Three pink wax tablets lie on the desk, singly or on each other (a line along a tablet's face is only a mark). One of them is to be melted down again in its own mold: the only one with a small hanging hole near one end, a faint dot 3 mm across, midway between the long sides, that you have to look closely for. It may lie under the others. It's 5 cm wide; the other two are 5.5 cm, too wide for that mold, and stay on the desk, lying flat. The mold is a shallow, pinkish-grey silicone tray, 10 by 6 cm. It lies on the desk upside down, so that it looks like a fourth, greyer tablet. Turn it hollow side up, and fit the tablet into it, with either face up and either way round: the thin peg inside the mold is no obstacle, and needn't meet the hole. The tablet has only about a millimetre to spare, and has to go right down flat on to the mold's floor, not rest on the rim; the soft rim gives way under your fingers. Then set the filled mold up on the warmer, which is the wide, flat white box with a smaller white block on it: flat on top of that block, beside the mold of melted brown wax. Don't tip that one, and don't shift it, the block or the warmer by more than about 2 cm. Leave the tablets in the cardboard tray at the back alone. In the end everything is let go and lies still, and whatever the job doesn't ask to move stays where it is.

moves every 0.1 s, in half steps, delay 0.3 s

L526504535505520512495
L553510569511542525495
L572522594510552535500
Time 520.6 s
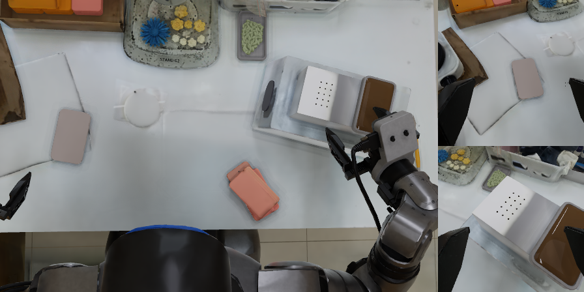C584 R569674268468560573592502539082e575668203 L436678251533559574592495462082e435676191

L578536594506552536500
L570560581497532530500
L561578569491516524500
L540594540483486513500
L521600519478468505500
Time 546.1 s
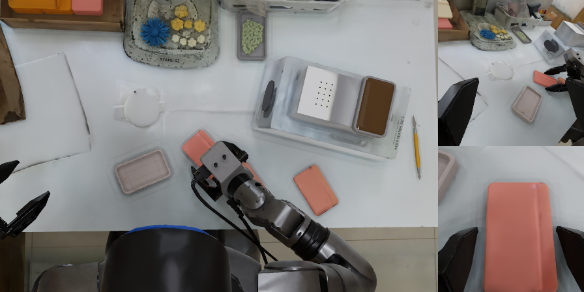C584 R514722256451571551573501568068e569676206 L447676246569524568571461442075e440670178

R502472498504498502500
R510450492
R531442475508500502500
R548448462510502502500
R566460451510508502500
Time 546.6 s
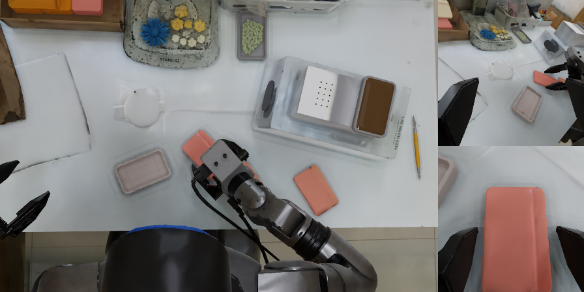C584 R514719256451570552573500568068e570674205 L447676246569524568571461442075e440670178

R570466453510512502500
R564476461504518502500
R556484469500518500500
R537492484498514500500
R525498489496510498500
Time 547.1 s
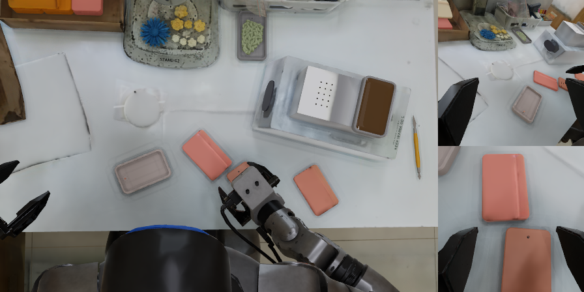C584 R528713244455571555577499564068e578659194 L447676246569524568571461442075e440670178

R512502497498506498500
R508504494
R502502496
R502502496
R502502496
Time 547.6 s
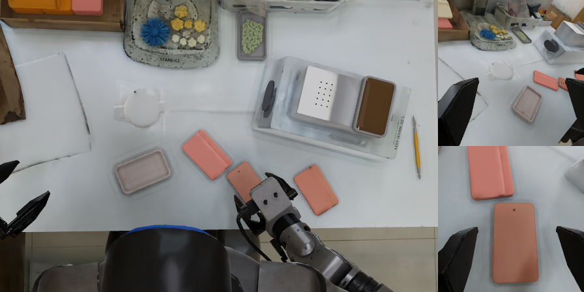C584 R534711241460572557582499557068e579651190 L447676246569524568571461442075e440670178

R502502494
R502502496
hold
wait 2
R500528498
R500556498498498500500
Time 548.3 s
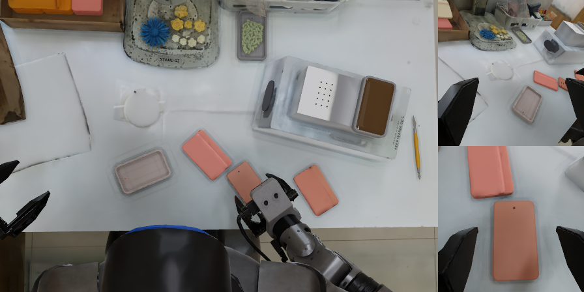C584 R535711240461572557582499557068e579651190 L447676246569524568571461442075e440670178

R500564496
R502554490
R500532490
R500514494
R498504496500498500470
R498502498500498500470
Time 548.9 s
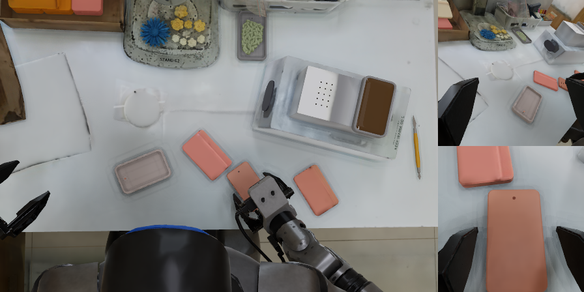C584 R535720241461572557582500557068e576658189 L447676246569524568571461442075e440670178

R498502498500498500481
R500502498500500500489
R500502498500500500489
R500502498498500500489
R498478498498498500490
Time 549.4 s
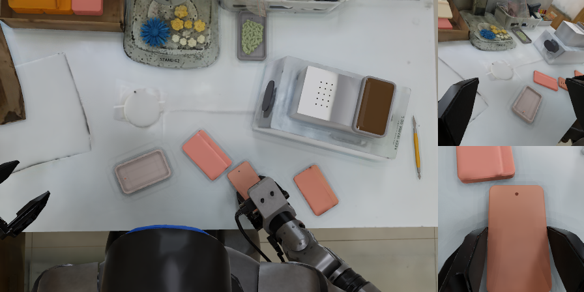C584 R535721241460572557582500557050e576658189 L447676246569524568571461442075e440670178

R494454500498496500490
R476442509498484504490
R455446522500474508490
R433468525496454508490
R417484524492440508490
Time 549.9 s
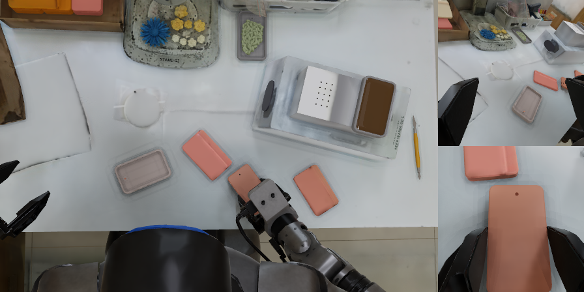C584 R535717240459574554580500560050e577656191 L447676246569524568571461442075e440670178

R409498516486430503490
R408506504482428501490
R416512496482428495490
R422512496484428491490
R430508497489428485490
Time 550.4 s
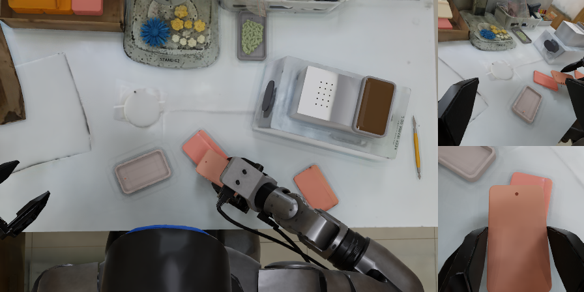C584 R516711248436571528545504589050e577662210 L447676246569524568571461442075e440670178

R436506499493430484490
R444504497495436484490
R450502500497442484490
R460506502499452486490
R466510504500460490490
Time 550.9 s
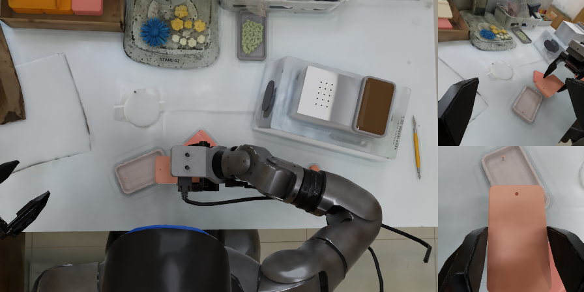C584 R499711248436576490496509599050e567669233 L447676246569524568571461442075e440670178

R478518509502474494490
R483520511504484498490
R491516514504494500490
R491508514506498502490
R491498514506500504490
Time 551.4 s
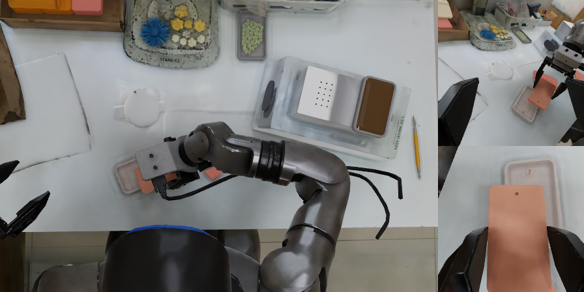C584 R492714246450581469466514593050e555667245 L447676246569524568571461442075e440670178

R489492512504500504490
R489488514504500504490
R491488514504500504490
R491488514504500504490
R491488514504500504490
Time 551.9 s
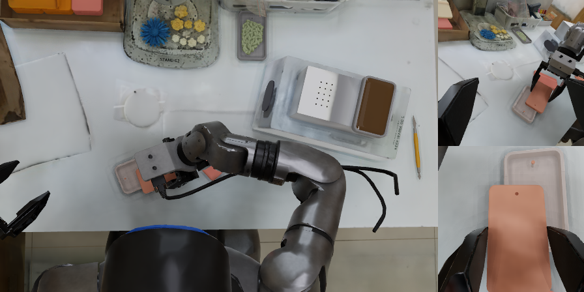C584 R492717246451581469464514592050e553668245 L447676246569524568571461442075e440670178

R493490512
R494492508
R496494504
R498496502
hold
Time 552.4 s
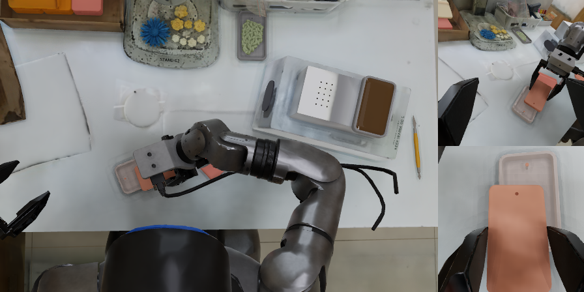C584 R491717247450581470464512593050e553668245 L447676246569524568571461442075e440670178

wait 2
R486504497500500496508
R472510495500500494500
R468514494498500494500
R476516497498502492500
R484512503500502494500
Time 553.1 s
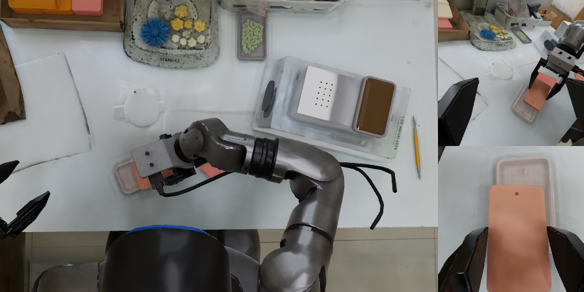C584 R489716247450581470463512592050e552668246 L447676246569524568571461442075e440670178

R486508507
R494506510502502498500
R496506510
R490504504504500500500
R486504501
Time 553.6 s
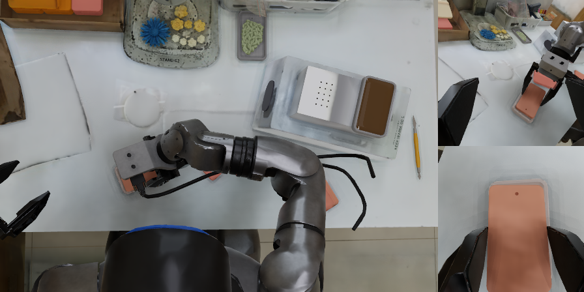C584 R483717247452582469464513592050e545669247 L447676246569524568571461442075e440670178

R484504499506500502500
R488506499
R492510500506500504500
R494514498508498508500
R496516498509498512500
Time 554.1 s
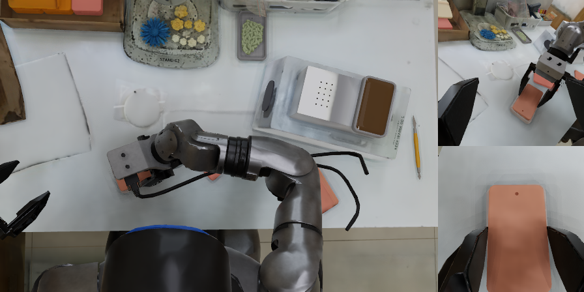C584 R480717247451582471464511593050e543670247 L447676246569524568571461442075e440670178

R500516502511498515500
R500512500511498513500
R500510500510498508500
R500506500506498504519
R500506498504500502519
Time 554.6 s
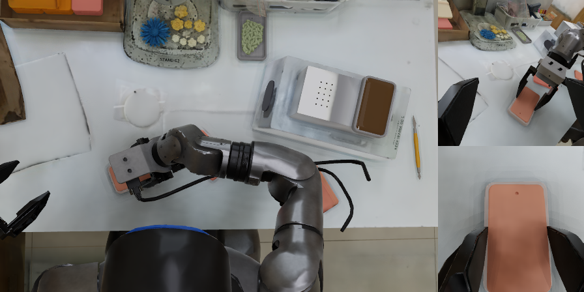C584 R479719247444579474463504593050e545672245 L447676246569524568571461442075e440670178

R502506498502500500512
R504506498
R502504496
R502504496
hold
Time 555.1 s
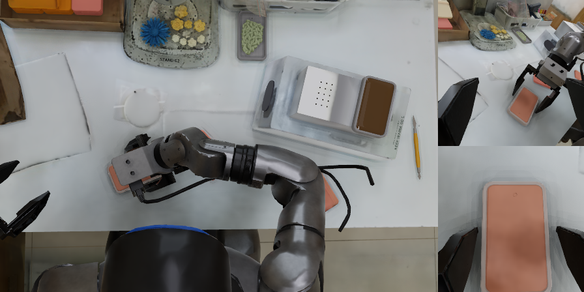C584 R479720247442578477462499593068e546672244 L447676246569524568571461442075e440670178

R502504500505500484500
R504506502509500470500
R508508502514500459500
R512510503514500457500
R512510503509502470500
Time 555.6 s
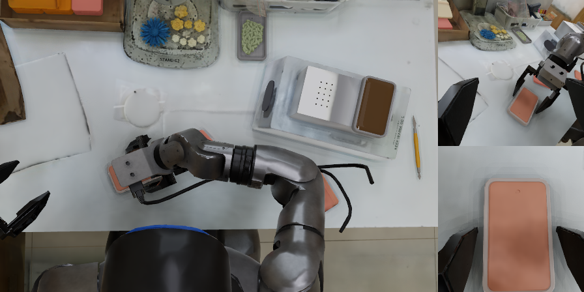C584 R479720247445581478462499592068e545672245 L447676246569524568571461442075e440670178

R512508503505504484500
R510506504500504494495
R504502504500502498495
R502500502500500500495
R502500504502500500495
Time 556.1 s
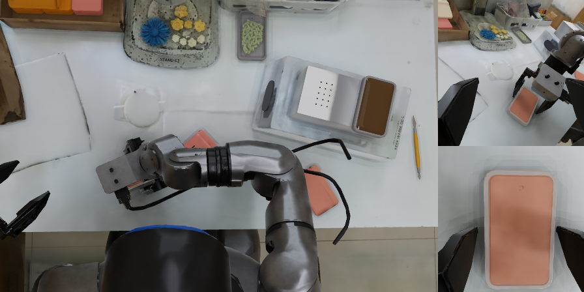C584 R480721247463592484461501592067e537670248 L447676246569524568571461442075e440670178

R500500504502500500495
R500500502500500500495
R500500500500500500495
R500500500500500500495
R500500502500500500495
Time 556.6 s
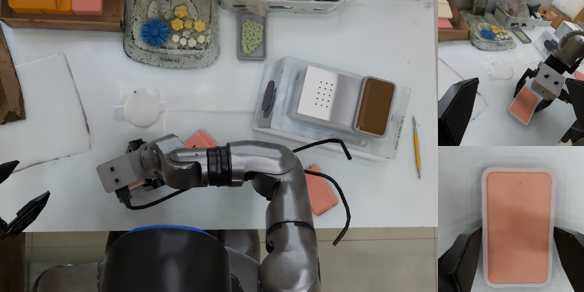C584 R480721247463592484461500592059e537670248 L447676246569524568571461442075e440670178

R500500500500500500508
hold
hold
hold
R508472504500502496490
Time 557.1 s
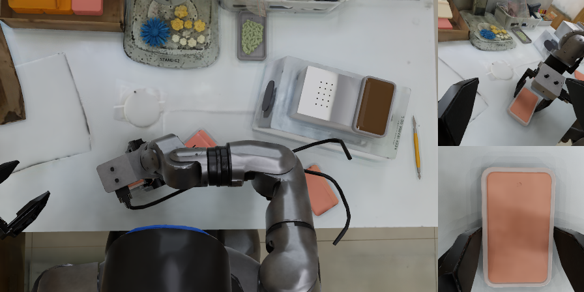C584 R480721248463592484461500592059e537669248 L447676246569524568571461442075e440670178

R517442511500502492490
R539418524499502486490
R557412531497504480490
R582412544495508474490
R596412549495510472490
R610416553495514474490
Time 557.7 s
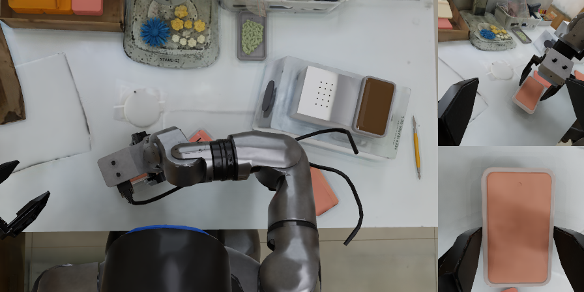C584 R485712252469594487462501593059e539663252 L447676246569524568571461442075e440670178

R610420549495516480490
R614428546497518488490
R616434544498520492490
R622440542500524500490
R622442542504526506490
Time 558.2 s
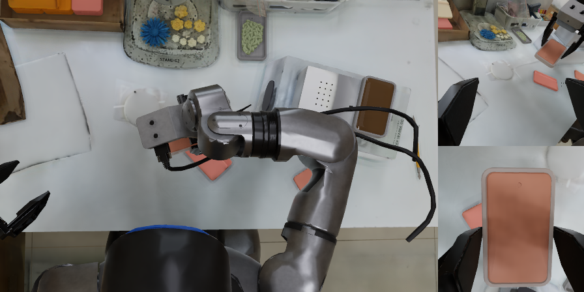C584 R508694265487599489474507596059e551644255 L447676246569524568571461442075e440670178

R626448542507532514490
R622452540511534521490
R616460536511536527490
R609464533513536531490
R591476528513532531490
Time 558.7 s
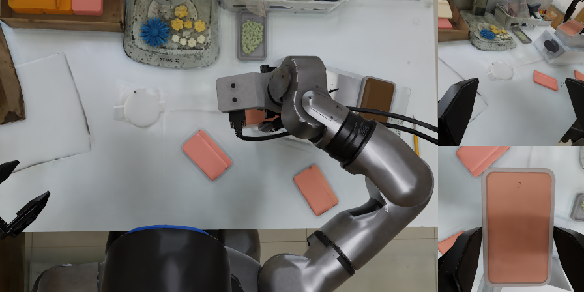C584 R537682273484598493495507600059e570634242 L447676246569524568571461442075e440670178

R579484526515530529490
R553500521513520523490
R537510516511516517490
R517518513510508510490
R510520510506506506490
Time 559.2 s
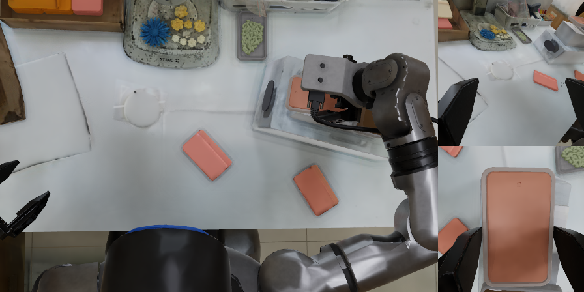C584 R560680278465594504520503598059e577634230 L447676246569524568571461442075e440670178

R504516508506504504490
R500514506504504502490
R504506504
R502498506
R502498504502502502515
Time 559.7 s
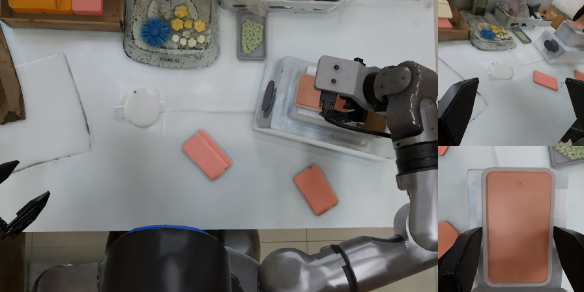C584 R562685278462592507522502597059e578636229 L447676246569524568571461442075e440670178

R502498504502502502515
R504496502502502502512
R506496502
R504496502
R502496504
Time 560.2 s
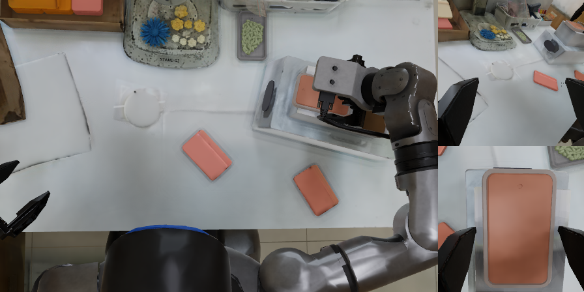C584 R562686279462592508522501598072e578636229 L447676246569524568571461442075e440670178

R502496502
R502468502
R500438500
R500432500
R500446498
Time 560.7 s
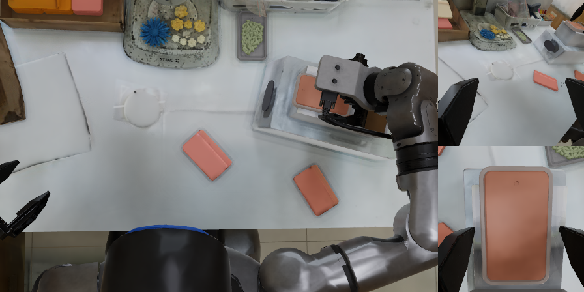C584 R562685279461592509523500597073e578636229 L447676246569524568571461442075e440670178

R500472496e496482500
R504488498e498486500
R504504494
R502510494
R500504498
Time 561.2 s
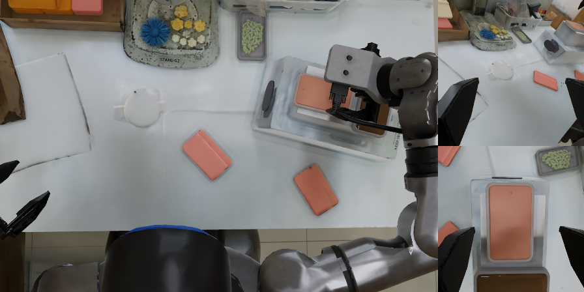C584 R562673280461592510523499597073e578632229 L447676246569524568571461442075e440670178

hold
hold
hold
hold
hold
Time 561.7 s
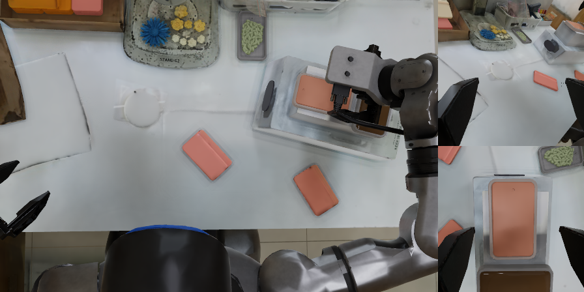C584 R562674279461592509524501597073e578631229 L447676246569524568571461442075e440670178

hold
hold
hold
hold
hold
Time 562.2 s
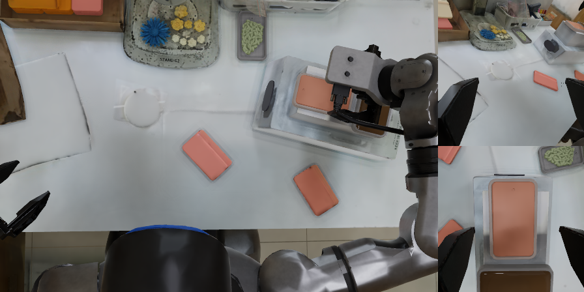C584 R562674279461592509524501597073e578631229 L447676246569524568571461442075e440670178

hold
hold
hold
hold
hold
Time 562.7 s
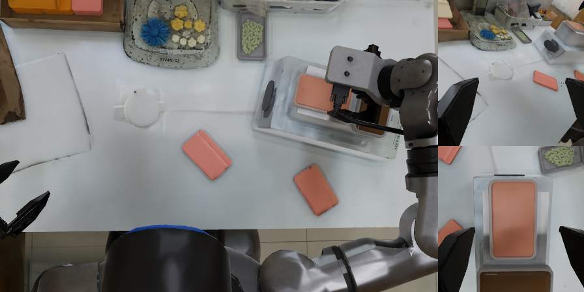C584 R562674279461592509523501597073e578631229 L447676246569524568571461442075e440670178

done
